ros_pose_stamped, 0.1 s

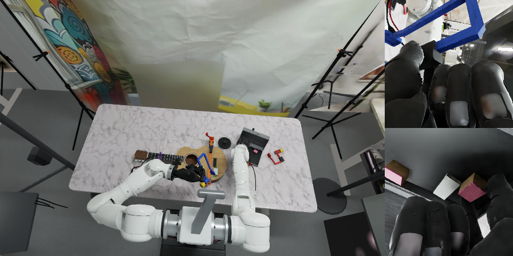R 570 -285 21, 11 29 -95, -82 57 8, 33, tips 14 -134 209, 28 -161 197, 12 -122 113, 25 -126 115, 25 -115 98. L 301 -12 293, 48 -65 -59, -35 -76 55, 16, tips -9 154 187, 1 166 190, -9 130 109, -4 126 98, 9 126 85. Camera -80 13 1416, 50 3 -87, 7 -100 0
right_pose: {position: {x: 0.5704, y: -0.2851, z: 0.0210}, orientation: {x: -0.452, y: 0.878, z: 0.105, w: 0.118}}
right_gripper: {position: 0.0327}
right_thumb: {thumb_x: 0.0144, thumb_y: -0.1339, thumb_z: 0.2092}
right_index: {index_x: 0.0285, index_y: -0.1607, index_z: 0.1967}
right_middle: {middle_x: 0.0123, middle_y: -0.1218, middle_z: 0.1127}
right_ring: {ring_x: 0.0253, ring_y: -0.1258, ring_z: 0.1148}
right_little: {little_x: 0.0251, little_y: -0.1150, little_z: 0.0980}
left_pose: {position: {x: 0.3007, y: -0.0121, z: 0.2929}, orientation: {x: 0.888, y: -0.084, z: 0.303, w: 0.337}}
left_gripper: {position: 0.0155}
left_thumb: {thumb_x: -0.0086, thumb_y: 0.1540, thumb_z: 0.1868}
left_index: {index_x: 0.0010, index_y: 0.1659, index_z: 0.1903}
left_middle: {middle_x: -0.0086, middle_y: 0.1301, middle_z: 0.1089}
left_ring: {ring_x: -0.0040, ring_y: 0.1264, ring_z: 0.0975}
left_little: {little_x: 0.0086, little_y: 0.1257, little_z: 0.0851}

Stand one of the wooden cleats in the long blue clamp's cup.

right_pose: {position: {x: 0.5670, y: -0.2903, z: 0.0237}, orientation: {x: -0.453, y: 0.864, z: 0.131, w: 0.179}}
right_gripper: {position: 0.0368}
right_thumb: {thumb_x: 0.0149, thumb_y: -0.1343, thumb_z: 0.2089}
right_index: {index_x: 0.0288, index_y: -0.1598, index_z: 0.1960}
left_pose: {position: {x: 0.3008, y: -0.0120, z: 0.2929}, orientation: {x: 0.888, y: -0.084, z: 0.303, w: 0.336}}
left_gripper: {position: 0.0000}
left_thumb: {thumb_x: -0.0088, thumb_y: 0.1541, thumb_z: 0.1867}
left_index: {index_x: 0.0006, index_y: 0.1667, index_z: 0.1907}
left_ring: {ring_x: -0.0039, ring_y: 0.1264, ring_z: 0.0976}
